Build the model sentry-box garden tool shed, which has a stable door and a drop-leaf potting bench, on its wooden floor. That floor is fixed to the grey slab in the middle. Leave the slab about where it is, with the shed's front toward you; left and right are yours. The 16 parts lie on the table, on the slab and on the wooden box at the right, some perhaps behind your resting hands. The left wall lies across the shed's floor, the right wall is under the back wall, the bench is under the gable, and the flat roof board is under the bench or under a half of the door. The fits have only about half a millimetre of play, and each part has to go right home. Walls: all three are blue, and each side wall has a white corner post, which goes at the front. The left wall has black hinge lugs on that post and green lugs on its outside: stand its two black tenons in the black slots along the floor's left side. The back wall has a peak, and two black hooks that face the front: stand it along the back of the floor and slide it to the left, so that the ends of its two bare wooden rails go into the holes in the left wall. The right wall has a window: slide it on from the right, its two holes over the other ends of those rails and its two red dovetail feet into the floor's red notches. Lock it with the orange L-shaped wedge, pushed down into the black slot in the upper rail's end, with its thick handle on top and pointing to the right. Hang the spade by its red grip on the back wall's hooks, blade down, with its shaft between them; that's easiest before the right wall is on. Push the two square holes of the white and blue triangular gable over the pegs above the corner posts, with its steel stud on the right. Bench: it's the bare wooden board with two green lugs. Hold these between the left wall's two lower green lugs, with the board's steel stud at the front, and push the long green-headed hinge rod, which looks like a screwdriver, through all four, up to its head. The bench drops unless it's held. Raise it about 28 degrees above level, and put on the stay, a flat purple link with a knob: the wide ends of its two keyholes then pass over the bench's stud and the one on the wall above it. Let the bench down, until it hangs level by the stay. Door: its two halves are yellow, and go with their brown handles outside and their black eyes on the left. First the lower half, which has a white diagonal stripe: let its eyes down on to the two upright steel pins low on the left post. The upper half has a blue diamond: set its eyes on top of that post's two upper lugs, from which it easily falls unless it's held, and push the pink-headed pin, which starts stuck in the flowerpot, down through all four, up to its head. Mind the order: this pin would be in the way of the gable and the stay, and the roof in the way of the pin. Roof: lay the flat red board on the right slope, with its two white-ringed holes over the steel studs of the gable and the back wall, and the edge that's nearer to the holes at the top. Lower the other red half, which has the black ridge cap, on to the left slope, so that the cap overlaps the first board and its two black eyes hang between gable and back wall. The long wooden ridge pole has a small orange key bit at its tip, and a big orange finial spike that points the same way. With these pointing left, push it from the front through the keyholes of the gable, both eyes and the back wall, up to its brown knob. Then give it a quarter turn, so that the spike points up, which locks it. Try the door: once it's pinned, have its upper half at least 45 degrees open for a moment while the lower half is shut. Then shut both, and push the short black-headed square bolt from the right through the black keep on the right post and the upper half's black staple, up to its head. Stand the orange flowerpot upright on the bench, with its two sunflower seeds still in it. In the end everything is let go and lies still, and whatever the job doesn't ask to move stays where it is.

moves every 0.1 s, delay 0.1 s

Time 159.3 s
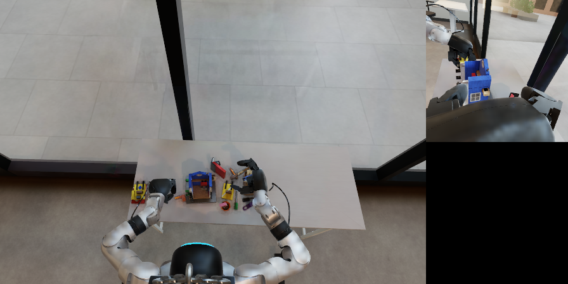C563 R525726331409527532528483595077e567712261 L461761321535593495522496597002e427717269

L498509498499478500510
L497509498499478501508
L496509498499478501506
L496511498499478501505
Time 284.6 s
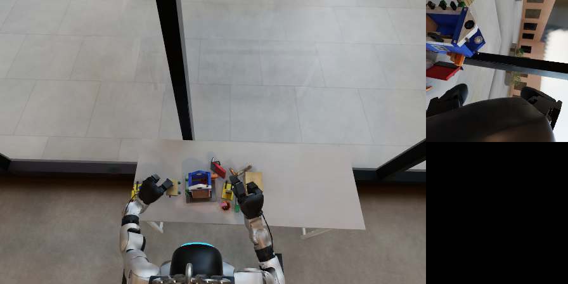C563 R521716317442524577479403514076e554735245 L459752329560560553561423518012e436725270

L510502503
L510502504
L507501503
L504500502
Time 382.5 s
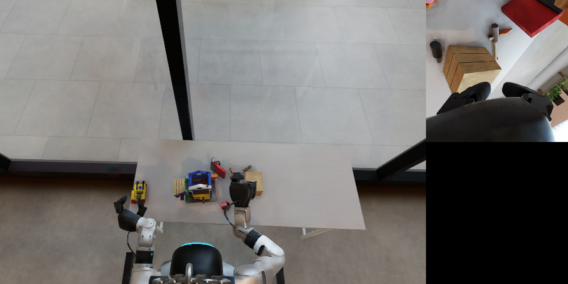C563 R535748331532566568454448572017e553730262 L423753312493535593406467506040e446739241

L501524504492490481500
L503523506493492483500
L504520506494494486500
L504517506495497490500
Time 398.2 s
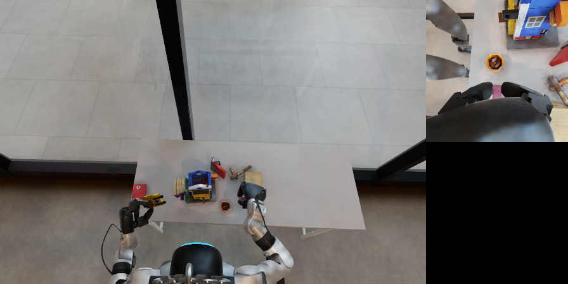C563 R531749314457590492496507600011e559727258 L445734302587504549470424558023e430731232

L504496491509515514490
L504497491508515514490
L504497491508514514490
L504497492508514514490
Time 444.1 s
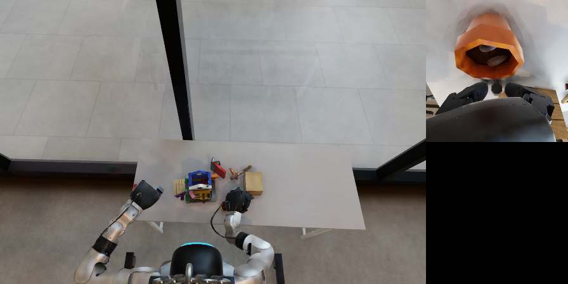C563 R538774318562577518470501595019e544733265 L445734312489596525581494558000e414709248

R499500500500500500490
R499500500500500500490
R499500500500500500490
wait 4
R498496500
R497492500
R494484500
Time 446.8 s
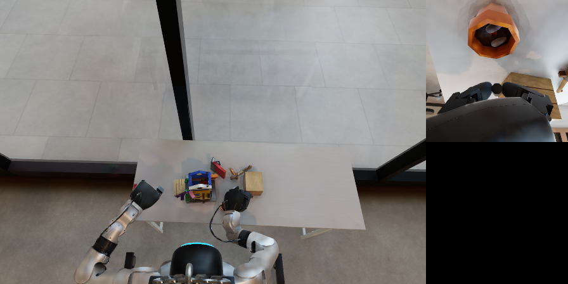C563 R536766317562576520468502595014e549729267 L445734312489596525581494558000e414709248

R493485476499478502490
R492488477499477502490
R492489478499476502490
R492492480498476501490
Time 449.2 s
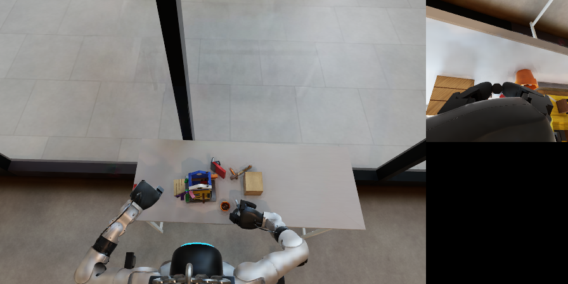C563 R532766307478576561405499468014e565711266 L445734312489596525581494558000e414709248

R504511509499494500490
R506509508500496499490
R506506507
R506506505
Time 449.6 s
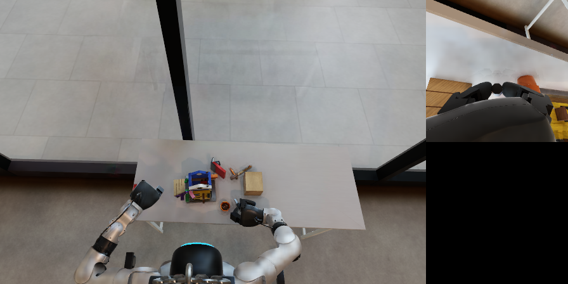C563 R532770309473576559409499459014e562714269 L445734312489596525581494558000e414709248

R505507503
R504509502499501500490
R504507502
R505504502
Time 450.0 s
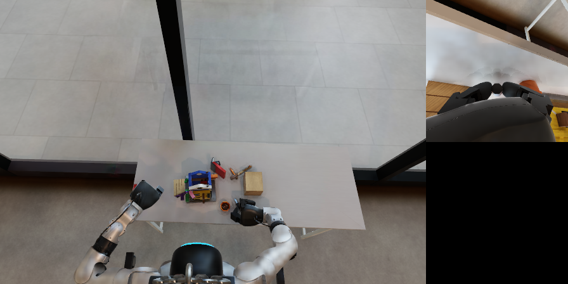C563 R532772310472576558410499457014e560717270 L445734312489596525581494558000e414709248

R505501502499503501490
R503501501499503501490
R503501501499503501490
R503501500
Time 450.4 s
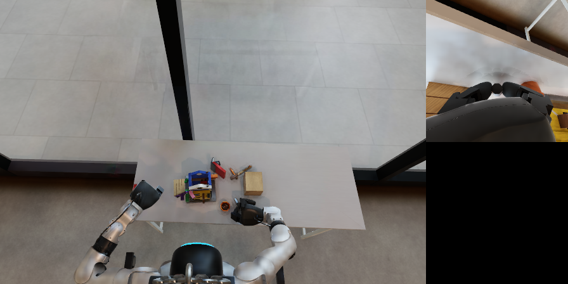C563 R533772310472576558410499457014e559717270 L445734312489596525581494558000e414709248

R503501501
R502500501
hold
hold
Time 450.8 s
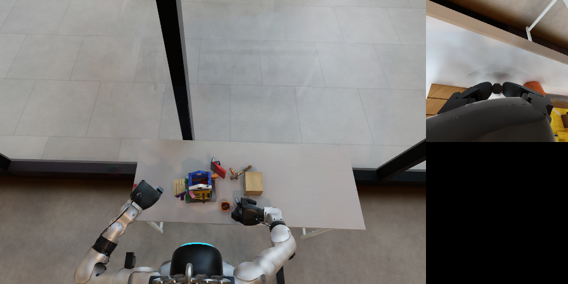C563 R534772311473577558409499459014e559718270 L445734312489596525581494558000e414709248

hold
R500502499
R500504499
R500505500
R500505501
R500504502
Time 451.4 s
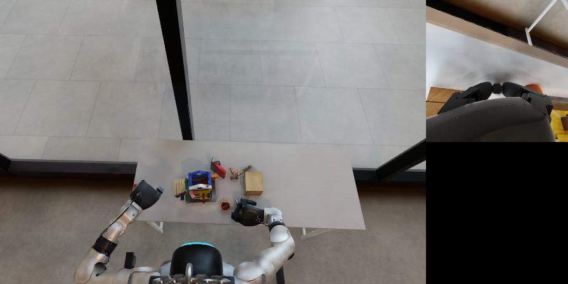C563 R534774310473577558409498459014e558719270 L445734312489596525581494558000e414709248

R501504502
R501503501
R500500500500500500490
R500500500
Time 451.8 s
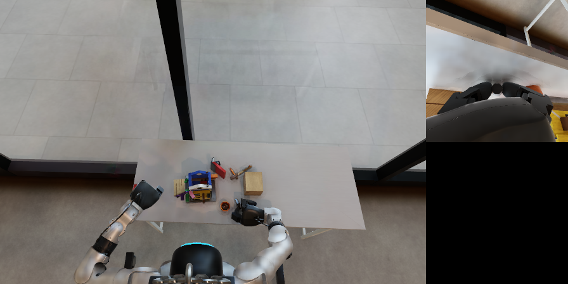C563 R534774310471576558409497458014e557720270 L445734312489596525581494558000e414709248

hold
hold
hold
R500501501500500499519
R500501500500500499519
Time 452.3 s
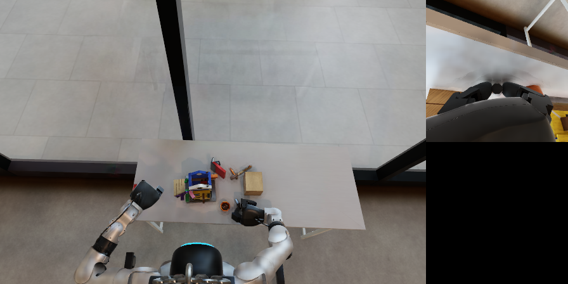C563 R534774310471576558409497458014e557720270 L445734312489596525581494558000e414709248

R500501501500500500516
R501501501500500499510
R501501501500501499508
R501501501500501499507
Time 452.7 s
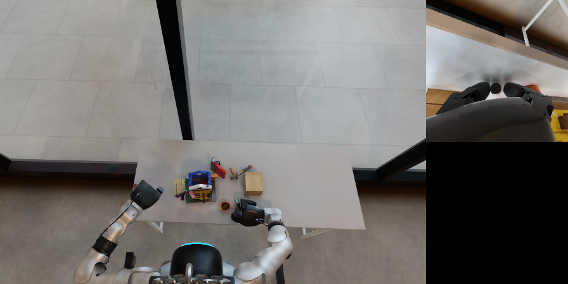C563 R533774310469576557410496457020e557720270 L445734312489596525581494558000e414709248

R501501501500501499507
R501501501500501499507
R501501501500501499506
R501501501500501499506
R501501501500501499506
R501501501500501499506
R502499499500501499506
R503496498500501499506
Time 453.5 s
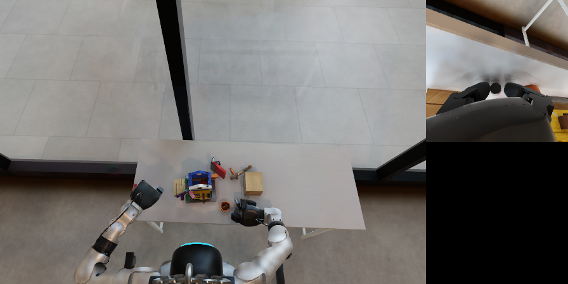C563 R533774310470576557410496457020e557720270 L445734312489596525581494558000e414709248

R504493495500501499507
R504491492501499500506
R502489491501498500505
R501488491501498500505
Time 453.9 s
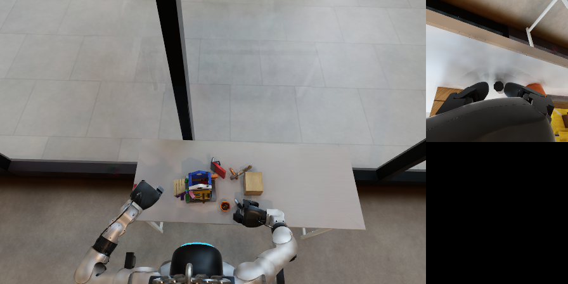C563 R536772309473577558408498460023e560717269 L445734312489596525581494558000e414709248

R500491493500499500505
R497495496
R497498499
hold
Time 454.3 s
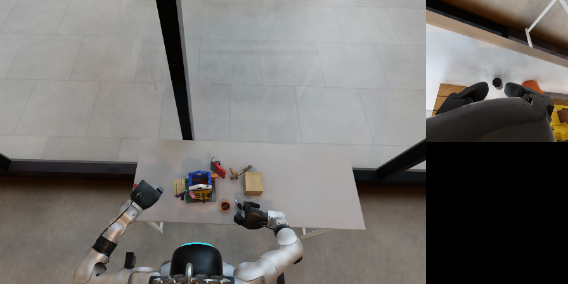C563 R536770307473577558408498460023e563714267 L445734312489596525581494558000e414709248

hold
hold
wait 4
R501498500498506504510
R501495500495513508510
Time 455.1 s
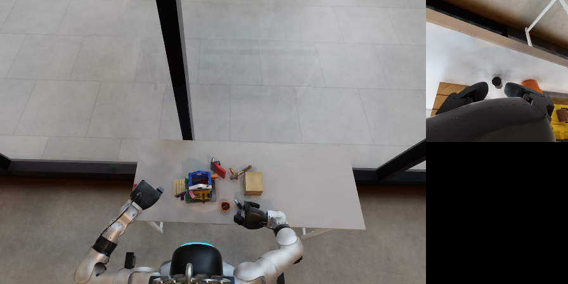C563 R536770307472577558409498460024e563714267 L445734312489596525581494558000e414709248

R501494500493518512509
R499494501493520513507
R499495501493520513506
R500495502493520513505
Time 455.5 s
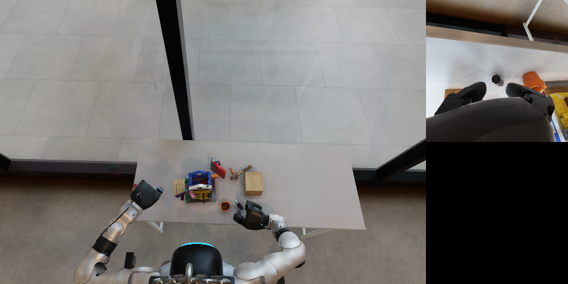C563 R536768306474577558404484477029e565713264 L445734312489596525581494558000e414709248

R500495502493520513505
R500495502493520513505
R500495502493520513505
R499495502493520513500
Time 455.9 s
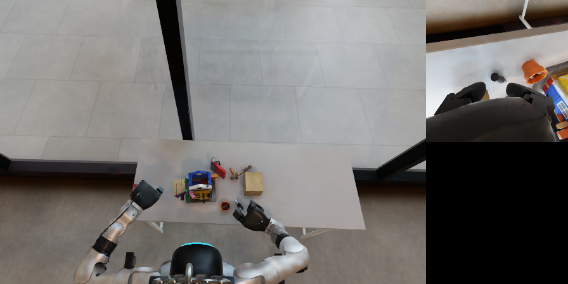C563 R536767306475579557405469501030e567713261 L445734312489596525581494558000e414709248

R500496502493520513500
R500496501493520513500
R500496501493520513500
R500496501493520513500
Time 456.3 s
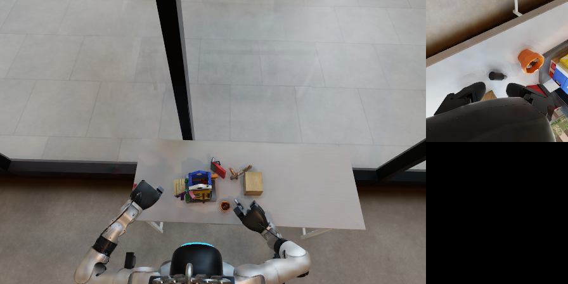C563 R536765306477580556413457525030e568714258 L445734312489596525581494558000e414709248

R500496501493520513500
R500497501493520513500
R500497501493520513500e501507488
R499497501493519513500e500507488
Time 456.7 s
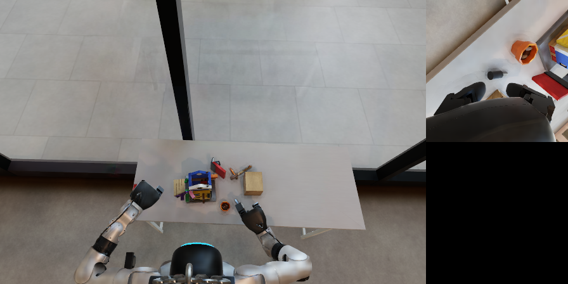C563 R536764306478581555429449548030e568715255 L445734312489596525581494558000e414709248

R497496501493519514500
R497495502494519514500
R497497500493519514500
R497498500493519513500
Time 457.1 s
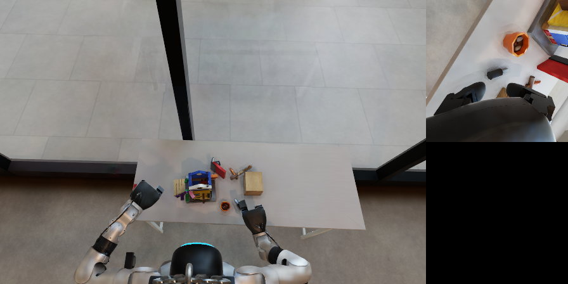C563 R537764306478582553450444566030e568717252 L445734312489596525581494558000e414709248

R497499500493519513500
R498499500493519514500
R498499500493519514500
R498498499493518514500
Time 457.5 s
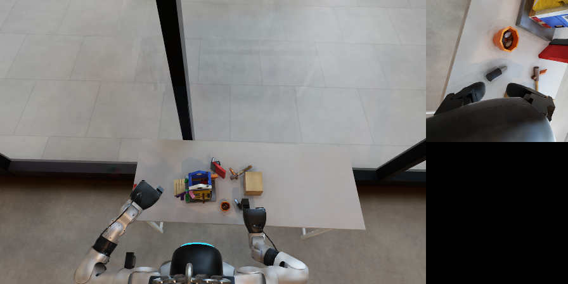C563 R536763306478583552475444579030e566720250 L445734312489596525581494558000e414709248

R498499499493518514500
R498499499493518514500
R498500500493519514500
R498499499493519513500
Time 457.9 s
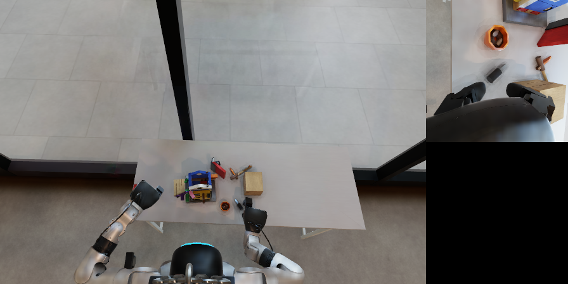C563 R536763306477584550501449586030e564724249 L445734312489596525581494558000e414709248

R499500499493519513500
R500499499494519513500
R500500500494519513500
R500500500494519513500
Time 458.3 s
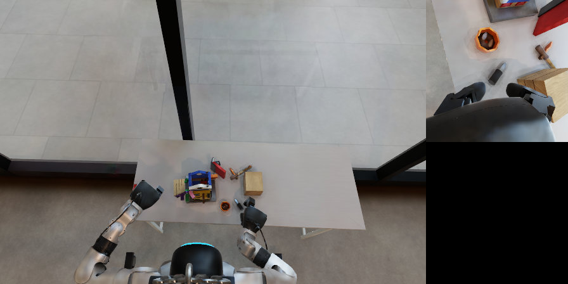C563 R536764306476584548528459587030e559730248 L445734312489596525581494558000e414709248

R500501500494519513500
R501502499493519513500
R501503499493519513500
R501504499493519512500
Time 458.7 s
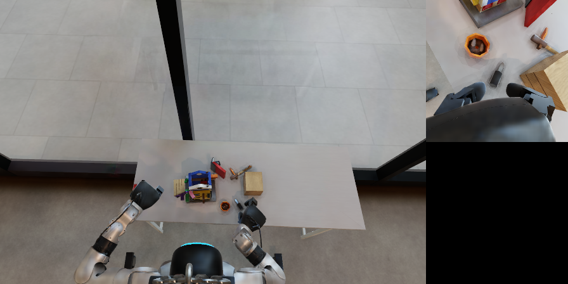C563 R536764307473584547552472580030e552735248 L445734312489596525581494558000e414709248

R501504499493519512500
R501504499493519512500
R502505499493519512500
R502505499493518512500
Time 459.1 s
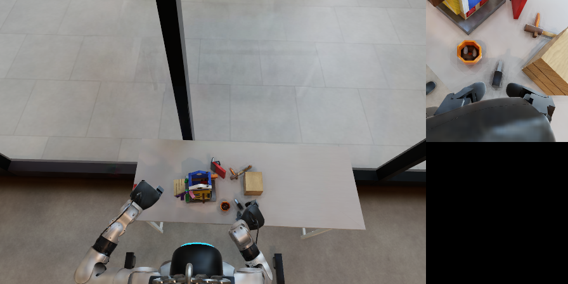C563 R536766307471584546572487568030e544739249 L445734312489596525581494558000e414709248

R501507499495514509500
R499508500496510507500
R497508501497507505500
R496506502499505504500
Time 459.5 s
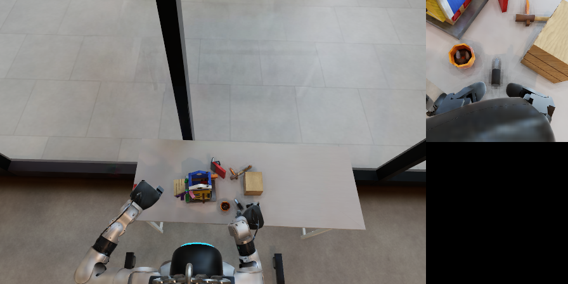C563 R536768307470584546583499556030e537741251 L445734312489596525581494558000e414709248

R496504501500503502500
R497502501
R496500500
R496499500
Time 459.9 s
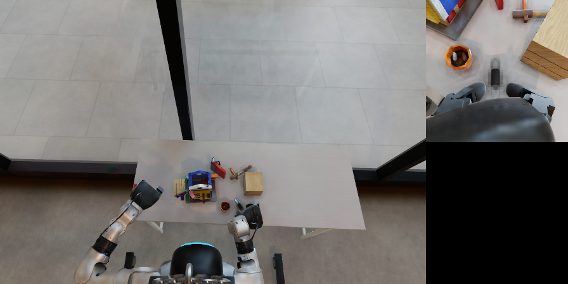C563 R536770308471584546585501552030e535741251 L445734312489596525581494558000e414709248

R496499500
R496499500
R496499500
R497499500
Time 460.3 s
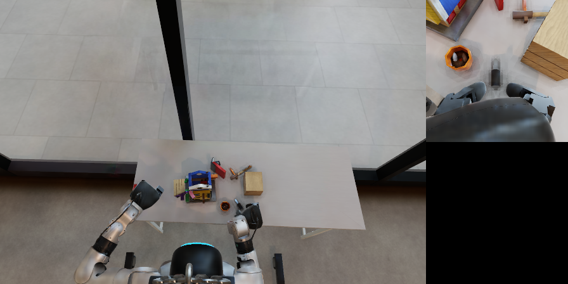C563 R536769308471584546585501552030e535741251 L445734312489596525581494558000e414709248

hold
hold
hold
R498504502500499501500
R497507504
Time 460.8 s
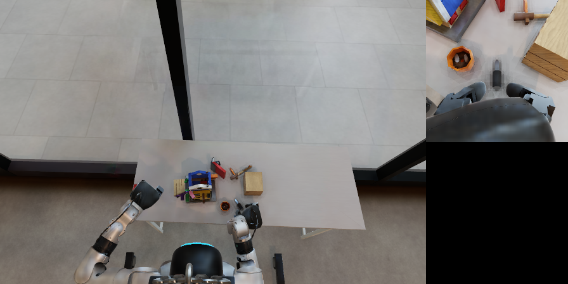C563 R535769308470583547585501552030e535741251 L445734312489596525581494558000e414709248

R497509504500499501500
R498508505500499501500
R498507506
R499506505501499501500
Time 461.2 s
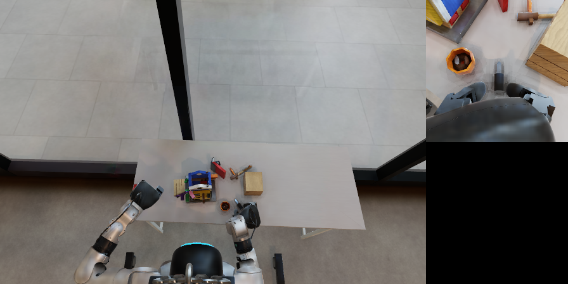C563 R534772309468582547584503554030e535741251 L445734312489596525581494558000e414709248

R499506504
R499505504
R500504503
R501502502
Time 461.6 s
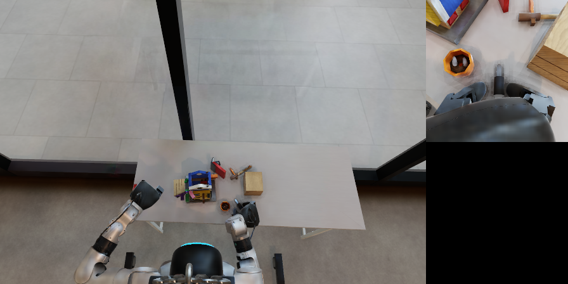C563 R533774310467582547584503554030e535741252 L445734312489596525581494558000e414709248

hold
hold
hold
hold
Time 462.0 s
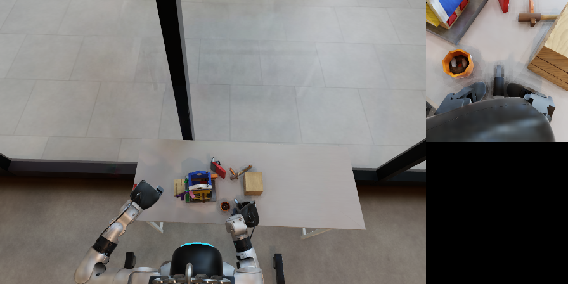C563 R533774311467582547584503554030e535741252 L445734312489596525581494558000e414709248

hold
R501500501500500500468
R501500501500500500468
R500500501500500500478
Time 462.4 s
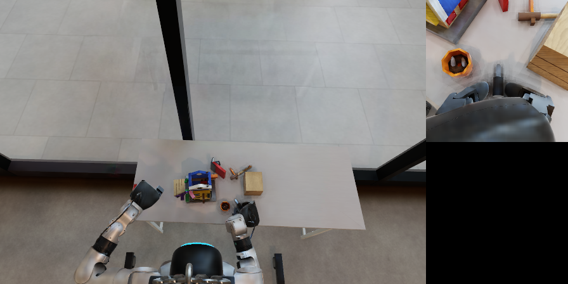C563 R533774311467582547584503554019e535741252 L445734312489596525581494558000e414709248

R500499500500500500489
R500499500500500500489
R500499500500500500489
hold
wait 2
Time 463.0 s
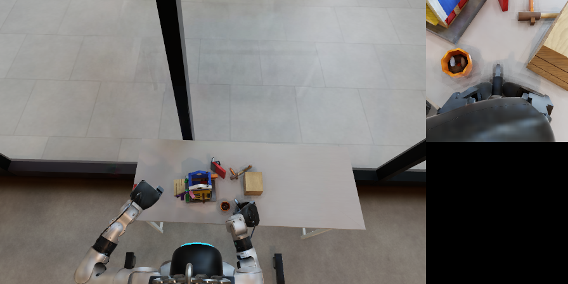C563 R533774311467582547584503554014e536741252 L445734312489596525581494558000e414709248

hold
R500497503
R500493506
R500487510
R499484513
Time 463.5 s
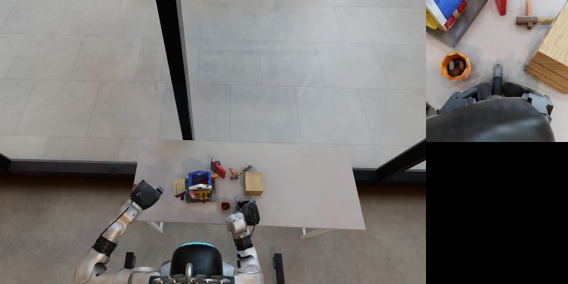C563 R534772312467582547584502554014e535741254 L445734312489596525581494558000e414709248

R499489508
R499497502
R499502498
R498501499
